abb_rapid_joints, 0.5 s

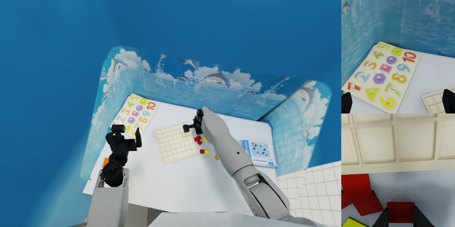R joints -15 -6 23 63 77 -7 77, 542 -117 17, -3 -1 -100, 98 19 -3, 23. L joints -32 4 3 -125 4 27 1, 438 249 294, 92 0 -39, 0 -100 -1, 89. Torso joints -112. Base. Head 0 60. Camera 162 59 913, 50 0 -87, -2 -100 -1
T_ROB_R: MoveAbsJ [-15.4,-6.1,23.0,62.7,77.1,-6.7,76.7], vmax, fine, tool0;
T_ROB_R: g_MoveTo 23.4;
T_ROB_L: MoveAbsJ [-31.7,3.7,2.9,-125.1,3.9,26.7,0.6], vmax, fine, tool0;
T_ROB_L: g_MoveTo 89.1;
Set_torso [-111.5];
Set_base [0.0,0.0,0.0];
Set_head [0.0,59.7];

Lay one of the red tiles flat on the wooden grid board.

T_ROB_R: MoveAbsJ [-16.6,-2.0,25.7,60.5,79.0,-8.9,76.8], vmax, fine, tool0;
T_ROB_R: g_MoveTo 20.5;
